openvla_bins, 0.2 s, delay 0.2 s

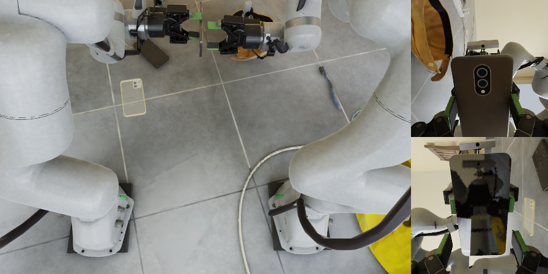R 5 -317 886, -100 -1 -3, -3 35 93, 87. L -17 -355 903, 100 -1 6, 5 -36 -93, 78. Camera 920, 4 -35 -94

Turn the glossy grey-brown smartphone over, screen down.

151 130 131 129 143 122 255 126 132 131 123 105 130 109
